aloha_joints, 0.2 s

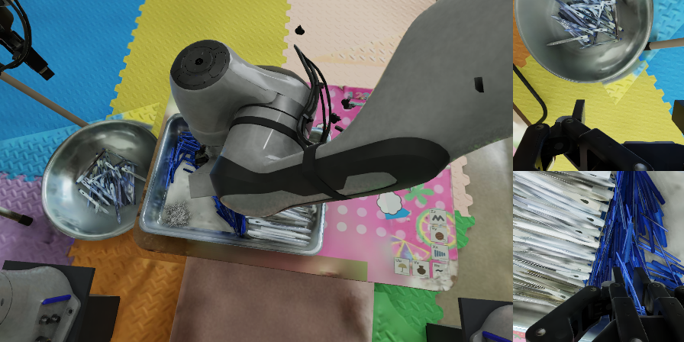R joints 41 32 23 -109 -20 138 65, 294 87 357, 3 1 -100, -18 98 0, 19. L joints -20 -3 26 -141 2 138 38, 469 523 439, 0 0 -100, 57 82 0, 89. Camera 51 -8 984, 36 7 -93, 8 -100 -5
[-0.354, -0.053, 0.460, -2.461, 0.035, 2.411, 0.664, 1.00, 0.714, 0.550, 0.410, -1.899, -0.352, 2.401, 1.129, 0.21]

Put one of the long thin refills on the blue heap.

[-0.354, -0.053, 0.460, -2.461, 0.035, 2.411, 0.664, 1.00, 0.497, 0.379, 0.493, -2.132, -0.279, 2.446, 0.702, 0.21]
